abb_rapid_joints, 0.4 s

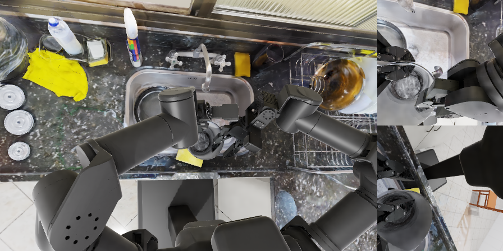R joints 62 -137 -58 -106 -51 -17 76, 289 -40 164, -56 33 -76, 47 88 4, 44. L joints 41 153 51 -113 94 35 -31, 394 5 153, -3 -42 -91, -100 0 3, 8. Camera 305 210 906, 10 -18 -98, 0 -98 19
T_ROB_R: MoveAbsJ [62.0,-136.9,-58.5,-106.3,-50.7,-17.5,76.4], vmax, fine, tool0;
T_ROB_R: g_MoveTo 44.0;
T_ROB_L: MoveAbsJ [41.0,153.0,50.8,-112.6,93.8,35.1,-30.8], vmax, fine, tool0;
T_ROB_L: g_MoveTo 7.9;

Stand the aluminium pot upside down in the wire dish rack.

T_ROB_R: MoveAbsJ [62.0,-136.7,-58.4,-106.2,-50.6,-17.4,76.5], vmax, fine, tool0;
T_ROB_R: g_MoveTo 44.8;
T_ROB_L: MoveAbsJ [40.8,153.1,51.0,-112.4,94.0,35.2,-30.9], vmax, fine, tool0;
T_ROB_L: g_MoveTo 0.0;
